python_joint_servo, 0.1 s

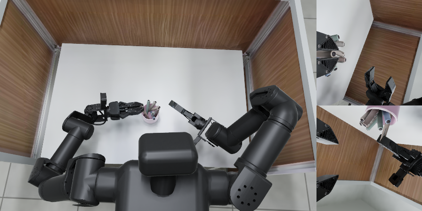R joints -105 -35 167 -140 3 57 -66, 353 -36 239, 58 82 -5, -20 20 96, 60. L joints 6 46 -18 -101 42 4 -57, 359 110 143, 21 -97 -13, -92 -25 30, 15. Camera 8 14 1267, 31 1 -95, 4 -100 0
right.servo_j([-1.833, -0.607, 2.921, -2.439, 0.056, 0.989, -1.151])
right.gripper.move(0.060)
left.servo_j([0.103, 0.808, -0.313, -1.755, 0.728, 0.074, -0.988])
left.gripper.move(0.015)

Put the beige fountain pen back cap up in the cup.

left.servo_j([0.107, 0.772, -0.319, -1.721, 0.701, 0.054, -0.999])
left.gripper.move(0.002)
